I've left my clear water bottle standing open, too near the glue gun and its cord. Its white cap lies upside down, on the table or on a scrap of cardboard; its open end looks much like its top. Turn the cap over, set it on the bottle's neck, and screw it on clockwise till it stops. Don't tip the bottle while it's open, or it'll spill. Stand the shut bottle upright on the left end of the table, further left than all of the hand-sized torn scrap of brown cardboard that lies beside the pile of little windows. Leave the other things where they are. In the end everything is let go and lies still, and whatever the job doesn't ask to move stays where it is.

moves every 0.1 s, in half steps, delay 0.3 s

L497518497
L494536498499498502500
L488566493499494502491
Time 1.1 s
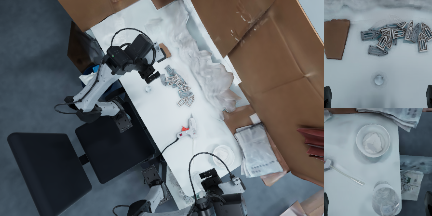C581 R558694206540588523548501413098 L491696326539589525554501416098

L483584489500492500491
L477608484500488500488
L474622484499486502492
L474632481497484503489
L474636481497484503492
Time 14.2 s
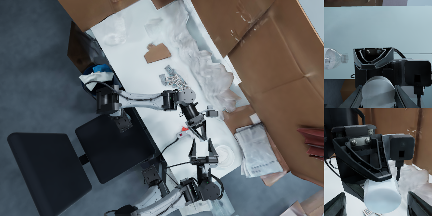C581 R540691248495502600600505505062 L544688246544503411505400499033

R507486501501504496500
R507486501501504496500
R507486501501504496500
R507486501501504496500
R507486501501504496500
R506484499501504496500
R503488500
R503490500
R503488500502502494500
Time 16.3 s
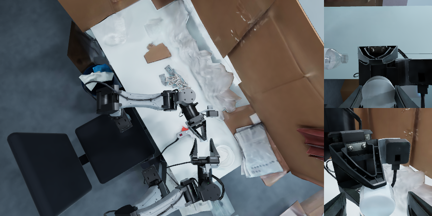C581 R542689249497502600600504502062 L544688246544503411505400499033

R498492499
R498492499
R498492499
R498494499
R498494499
R498496499
R498496499
R498496499
R498496499
R498496499
R498496499
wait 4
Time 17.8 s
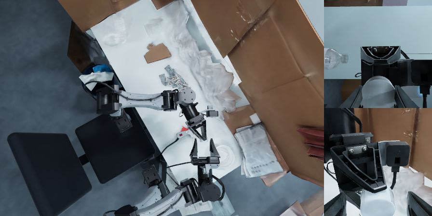C581 R541688249498501600600504502062 L544688246544503411505400499033

R500500500500500500460
R500500500500500500460
R500500500500500500480
R499498502500498500488
R499498502500498500488
R499498502500498500488
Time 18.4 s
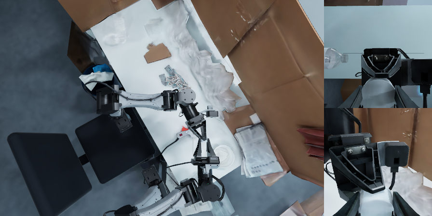C581 R542688249498501600600503502033 L544688246544503410505400499033

L500502500500500500530
L500502500500500500530
L500500500500500500518
R499506502
R500506500
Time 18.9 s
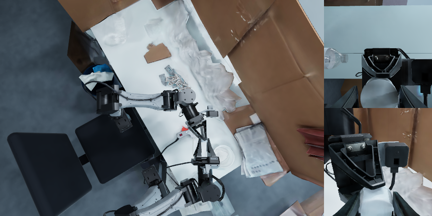C581 R542687249498501600600503502033 L544687246544503410505400499061

R500506500
R500506474497502500490 L500502516500500500514
R502508450497506497490 L499502533501500498514
R505512429487524484490 L500516531507498485522
R502518422478538474490 L498530527514498473516
R508514424464542455490 L495548493522498461508
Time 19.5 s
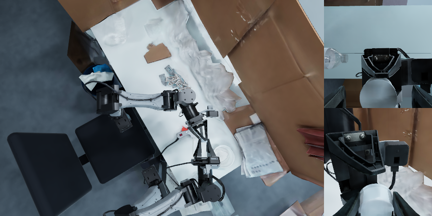C581 R543689244502504600600507498033 L544688247544503410505400499079

R521508427452544442490 L493568468528496453500
R530514429437538441490 L495576452531494450500
R536520428426532442490 L497576441533494447500
R537522427420520447490 L502576444536492444500
R538528425414514453490 L504576449537490445500
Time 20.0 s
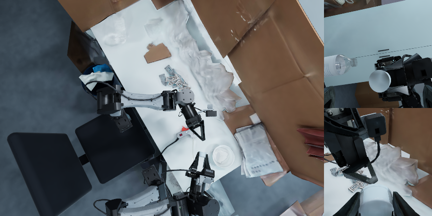C581 R541693230527530591596494473033 L543694241545503411480403486091

R540532427412502462490 L504576449539490444500
R538538425409498472490 L501574449539490444500
R535536426411488479490 L501574449540490445500
R530534426410482483490 L501574452540492445500
R526534431412472490490 L501572452543492445505
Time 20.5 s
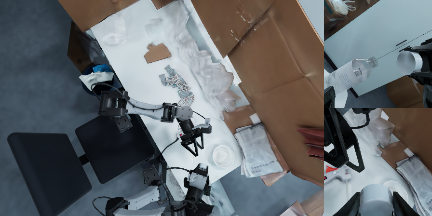C581 R544697216540565565591463481033 L541706227547506412449420467091

R523534434414468497490 L501574452543492445505
R521530434419464501490 L500574453543494445500
R519528436422460506490 L500576456543494448500
R517524442434462508490 L501580462543494448500
R517520452445466507490 L498582465543496448500
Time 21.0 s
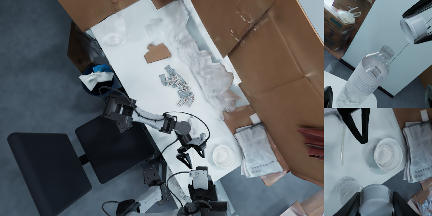C581 R546702206531589534591462515033 L540716215550509414429448453096

R512516463461474507490 L498586480538496454500
R507512472472480506490 L498588493535496461500
R507512479478486505490 L498578506527494470500
R504512483481486508490 L495566509522496477500
R502512488486490507490 L492546509517498486500
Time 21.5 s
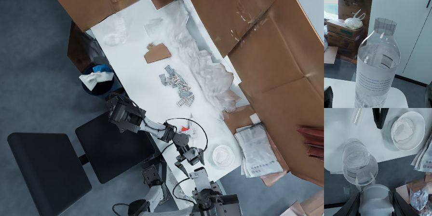C581 R548704197522597509587476542033 L540729206553512416418483446096

R504512493491494505490 L491532508511498493500
R501510496495496503490 L489522507508498496500
R501510496496498505490 L489522507
R500510497496498505490 L488520505
R500510497496498505490 L488520505
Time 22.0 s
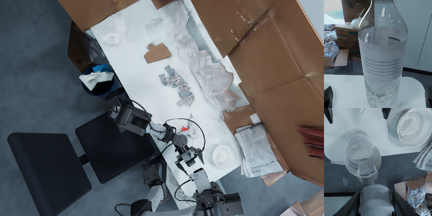C581 R549704196521598504585480548033 L541735207555513418417496444096

R500510497496498505490 L488520505
R500510497496498505490 L489520507
R500510497496500505490 L489520507
R500510497496500505490 L492514504
R501510498 L492512504
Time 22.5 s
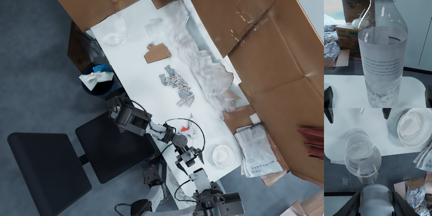C581 R549704196521598504585480549033 L540736207556514418418497443096

R501510498 L492512504
R501510498 L492512504
R500510497 L493510505
R498508499 L493510505
R498508499 L495508503
R498508499 L496506502
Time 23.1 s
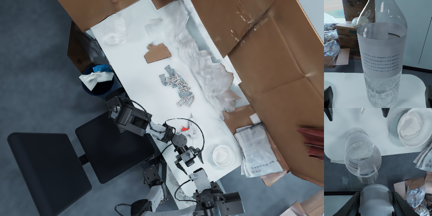C581 R549705196521598504585480549033 L540737207556514418418497443096

R500508500 L496506502
R498508499 L496504502
R498508499 L496504502
R498508499 L496504502
R498508499 L496504502
R498508499 L496504502
R498508499 L496504502
R498506499 L499500502
R498506499
R498506499
R498504499
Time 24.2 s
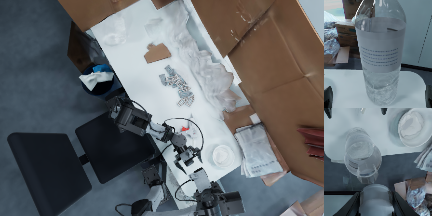C581 R549705196520598503585481549033 L539738207556515418418497443096

R498504499
R498510499501500506490 L511502483497500497500
R497516500498500509490 L520506467494500495500
R496524499497500513490 L531514450493500496500
R494528498496500515490 L540510445490500497500
R494524498498500512490 L535498461491498498500
R494522498500500510490 L532494467491498498500
R494520498498500509490 L531492469491498498500
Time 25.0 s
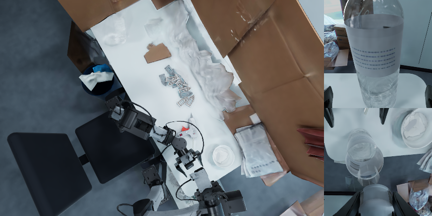C581 R549707196516599502586485549033 L542741201555512417417499445096

R496520499498500509490 L531496466490498497500
R497516497498500509490 L524498474490498500500
R497514497499500507490 L523498478492498501500
R496514499499500507490 L522494482493498502500
R494512498498500506490 L521492481493498499500
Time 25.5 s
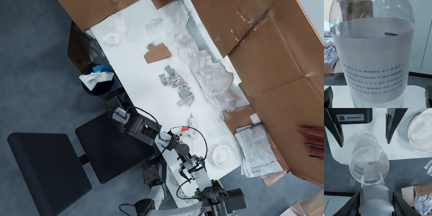C581 R548710195511599501586490549033 L546742194555507417417499445096

R494514498499500507490 L519492480493498499500
R494512498499500507490 L518496481493498499500
R496512499 L516494487494498501500
R497510497 L514492493
R497508497 L512490495496500502492
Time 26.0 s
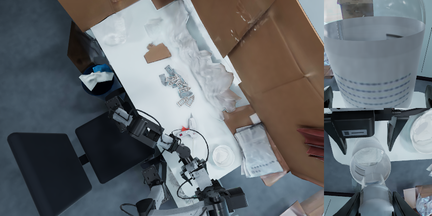C581 R548711195509600500587492549033 L548743192556505417417499444096

R497508497 L512492495496500502492
R497508497 L511492493496500502485
R496508499 L509494495496500502485
R497508497 L509494495496500502485
R497508497 L509494495496500502485
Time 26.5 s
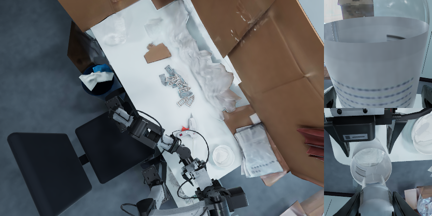C581 R548711195508600500587493549033 L548742191556505417417499444079

R497508497 L509494495496500502485
R496508499 L509494495496500502485
R496508499 L508494496496500502485
R497506497 L505494497497500500492
R497504497 L504494498497500500492
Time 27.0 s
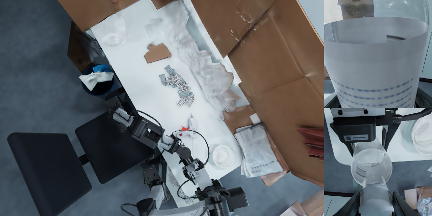C581 R548711195508600500587493549033 L549742191556505417417498444065

R497504497 L503498500499500502492
R497504497 L503504500
R498504499
R498504499
R497504500
R497504500
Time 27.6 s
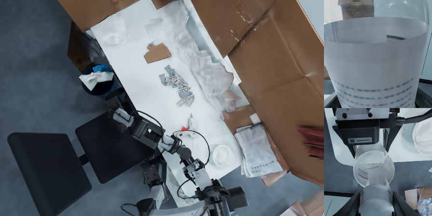C581 R548711195508600500587493550033 L549742191556504417417497444065

R497504500
R498504499
R498504499
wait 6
R504500501
R507502501
R510504500500502503490
R511506499
R511510499499504504490
R506512502499502507490
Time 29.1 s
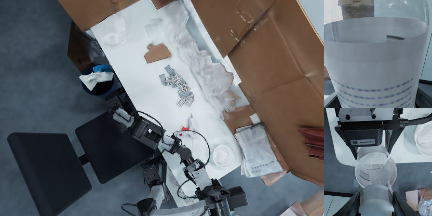C581 R548713195506600499587495550033 L550742190556504417417497444065

R503514503499502507490
R500512503501502508490
R499510502499502507490
R499512502501502506490
R499512502501502506490
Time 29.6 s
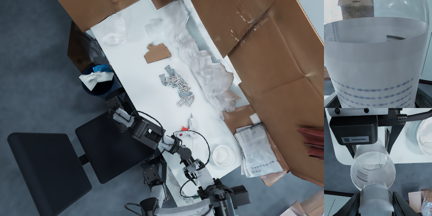C581 R550715195503600498587499550033 L549742190556504417417497444065

R499512502501502506490
R499510502501502506490
R499510502501502506490
R499510502501502506490
R499510502
R499510502501502506490
R499510502
R500500500500500500490
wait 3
R500500500500500503490
R500502500501500506490
R502504501502532504490
R502508501502564504490
R502508501502592504490
R503510503502608504490
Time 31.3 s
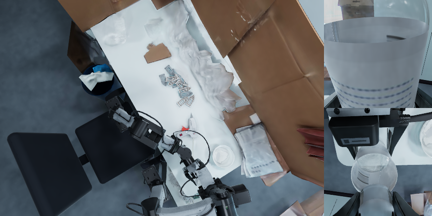C581 R550716195501600498589500545033 L549742190556504417417497444065

R504512501502614504490
R503512500502616504490
R503512500503618503490
R501512498503618503490
R501512498503620503490
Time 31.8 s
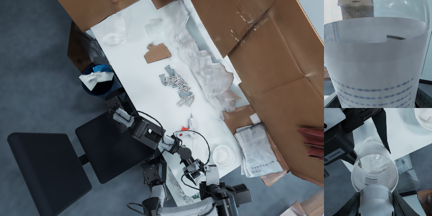C581 R550717195499600498599501485033 L549742190556504417417497444065

R498512499503620503490
R498514499502622504490
R498516499502624504490
R497518497503624505490
R496512499503624505490
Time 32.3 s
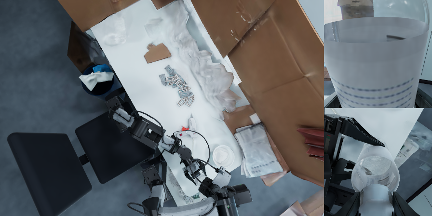C581 R551718195500600499573500431033 L549742190556504417417498444065

R498514499505632504490
R498518499505652504490
R500516500505654504490
R496518499506674505490
R497522500506666505490
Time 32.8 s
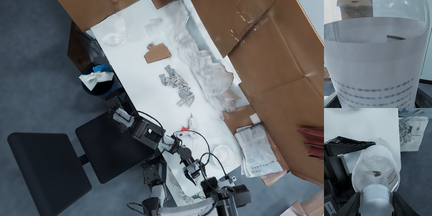C581 R551718195501600499525499403033 L549742190555504417417498445065

R500500500500500500490 L503500503
R500500500500500500490 L505500504
R500500500500490500490 L506500502
R500500500500494500490 L505500504
R500500500500494500490 L505500504
